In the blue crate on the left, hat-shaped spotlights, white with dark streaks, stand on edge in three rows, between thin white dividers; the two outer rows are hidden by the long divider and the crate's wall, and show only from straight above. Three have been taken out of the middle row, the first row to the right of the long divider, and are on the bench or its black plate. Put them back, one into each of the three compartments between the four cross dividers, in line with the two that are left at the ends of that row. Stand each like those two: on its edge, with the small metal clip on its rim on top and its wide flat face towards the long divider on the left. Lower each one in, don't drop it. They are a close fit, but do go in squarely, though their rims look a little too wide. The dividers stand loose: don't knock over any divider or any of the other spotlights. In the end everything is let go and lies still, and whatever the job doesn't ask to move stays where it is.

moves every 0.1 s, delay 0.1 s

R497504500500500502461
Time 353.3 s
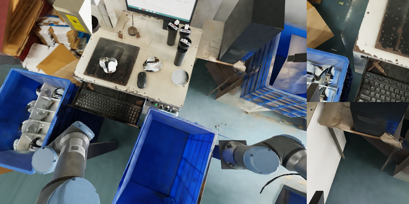C576 R632612319498587549600501501088 L366615317500589545600500500088

R494507501500500503461
R488517502499500507462
R483523502499501510478
R475535503498501515494
R470540503498501517500
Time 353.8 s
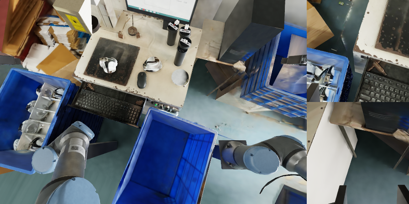C576 R627619319490587548599511501049 L366615317500589545600500500088

R467544504497500519500
R467544504497501519500
R467545504497501519500
R467545504498501519500
R467545504498501519500
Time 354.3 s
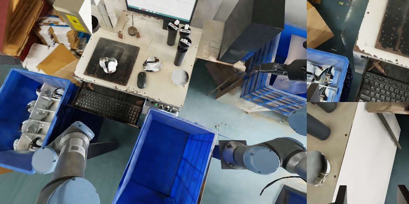C576 R612638321465582545592540499049 L366615317500589545600500500088

R467545504497501519500
R467545503497501519500
R467545503497500519500
R467544503498501519500
R467545504497501519500
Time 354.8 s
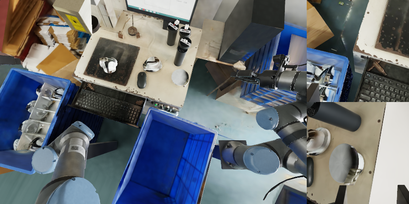C576 R597659323442569543575566496049 L366615317500589545600500500088

R467545503497501519500
R467546503497500519500
R466545503497500519500
R467545504497500519500
R467544503497501519500
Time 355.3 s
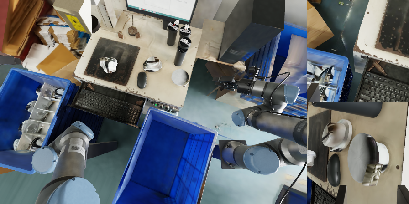C576 R582679325424550541552585492049 L366615317500589545600500500088

R468544503497501518500
R471538503497501516500
R476533503498500514500
R484521502499500509500
R489515501499500506500
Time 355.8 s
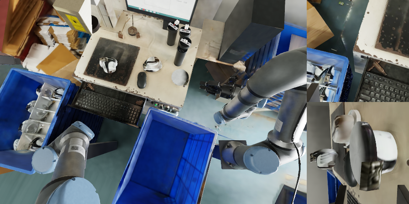C576 R569696326414531541529595489049 L366615317500589545600500500088

R495506500
R498504500
hold
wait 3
R497501502501500501500
R494502503502500503500
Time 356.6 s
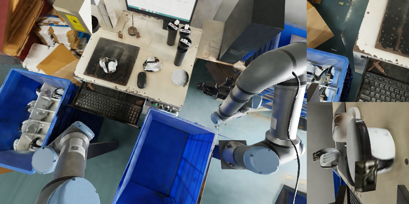C576 R567699326413528541525596488049 L366615317500589545600500500088

R486504507503500506500
R481506509503500509500
R476508511504500511500
R475509512504500511500
R476508511504500509500
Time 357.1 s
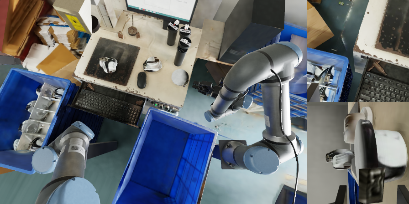C576 R560701330410515542513599493049 L366615317500589545600500500088

R478506510503500507500
R483503507501500504500
R486502507
R491501504
R493500503
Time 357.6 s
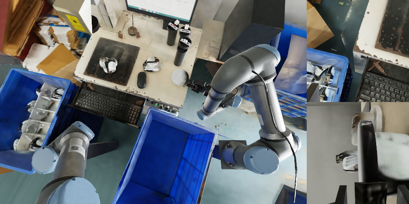C576 R551703334410506542505600496049 L366615317500589545600500500088

R497499501500500500460
R498499501500500500460
R499499501500500500460
R500499501500500500470
R500499501500500500470
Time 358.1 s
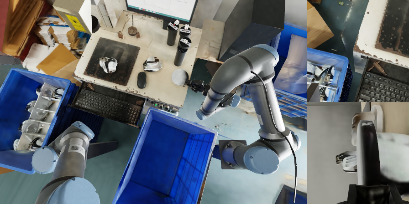C576 R550703334410506542505600496030 L366615317500589545600500500088

R500499500500500500470
R500498500
R500496500
R499492500500500499490
R498489500
R494484499498499495490
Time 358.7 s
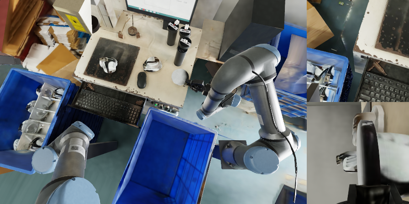C576 R550702334410507542506600496030 L366615317500589545600500500088

R491482498496498492490
R485478495493497486490
R482479494491497483490
R478479493489497479490
R477481494489497478490
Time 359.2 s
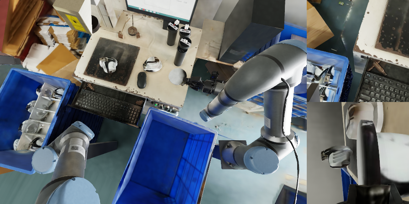C576 R544694333412528537525596486030 L366615317500589545600500500088

R475482493489496478490
R475483493489496478490
R474486493488496478490
R474487494489496478490
R473491494489496478490
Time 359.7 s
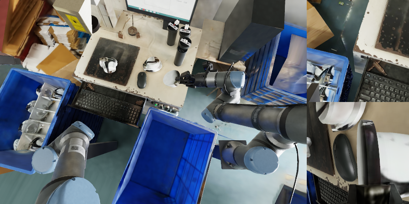C576 R533687330427564524558577472030 L366615317500589545600500500088

R473492494489496478490
R472495494488496478490
R473496494488496478490
R473499494488496478490
R473501493488496478490
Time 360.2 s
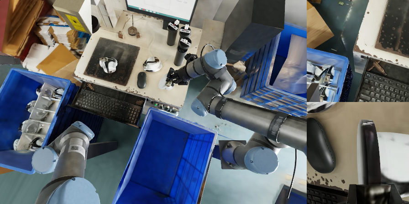C576 R521685327454588505582545465030 L366615317500589545600500500088

R473505493488497478490
R474506493489497478490
R478506495491497481490
R481505496492497485490
R487503497494498490490
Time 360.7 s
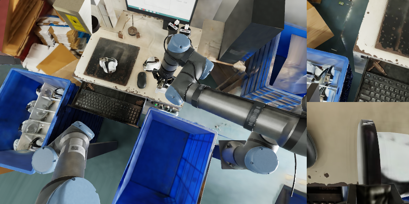C576 R510688324485598487593509464030 L366615317500589545600500500088

R491502498496499493490
R496501499498500497490
R498500500
hold
hold
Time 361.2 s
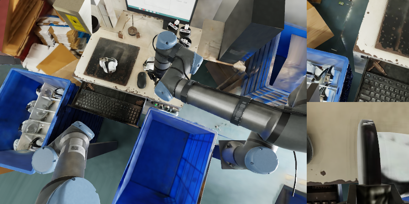C576 R507689323493598482594500465030 L366615317500589545600500500088

hold
R500501500500500499490 L500500500500500500465
R500502500500500498490 L500500500500500500465
R499504500499500495490 L500500500500500500465
R499506500498500494490 L500500500500500500481
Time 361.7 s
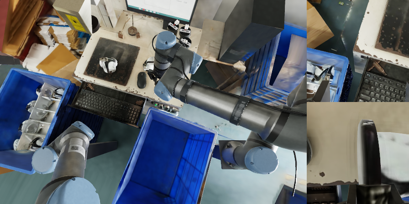C576 R507689323495598482594498465030 L366615317500589545600500500063

R499507500498500494490 L506502500
R500507500498500496490 L512504500499501500500
R499505500 L527510501497502501500
R499503500 L538514502496503501500
L555521502495504501500
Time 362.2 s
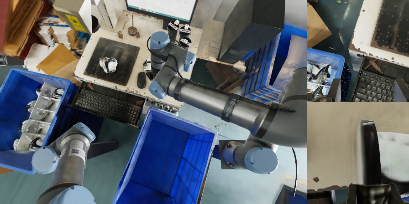C576 R507691324502598479593491465030 L372617318501590543600500499052

L564525502494505501500
R500500500500500500523 L571527502493505501500
R500500500500500500523 L572528503493505501500
R500498500500500500523 L572527503493505501500
R500495501500500500515 L573528503493506502500
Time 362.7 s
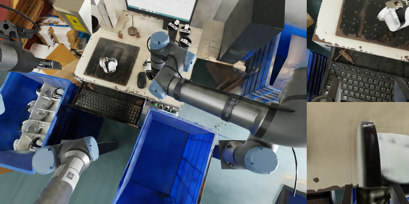C576 R507692324502598479593491465045 L402628319502594534600501491052

R500488502 L573527503493505502500
R501482504 L573526503494505501500
R509476504501498501500 L573526503494505501500
R516474505502497501500 L572526503493506501500
R531474503504494501500 L573526503493505502500
